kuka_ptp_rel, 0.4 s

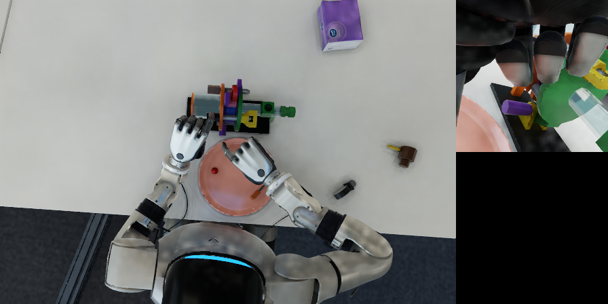R joints -22 -62 69 -32 -73 19 4, 233 -40 72, 41 4 -91, -44 -87 -23, 84, tips -25 -41 123, -24 -153 117, -1 -82 78, 13 -84 74, 29 -88 66. L joints 6 17 -27 1 75 9 53, 298 49 127, 75 -62 -22, 23 -6 97, 17, tips 22 76 131, 19 105 130, 20 80 83, 32 82 74, 44 86 63. Camera 132 -11 899, 12 2 -99, 13 -99 0

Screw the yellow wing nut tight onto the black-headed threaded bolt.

R: PTP_REL {A1 1.88, A2 -4.85, A3 -6.18, A4 0.03, A5 18.60, A6 -3.87, A7 -14.08}
R: GRIP(79.8)
R: SET_thumb({thumb_x 0.5, thumb_y -1.4, thumb_z 0.5})
R: SET_index({index_x 0.6, index_y 1.4, index_z 0.9})
L: GRIP(0.0)
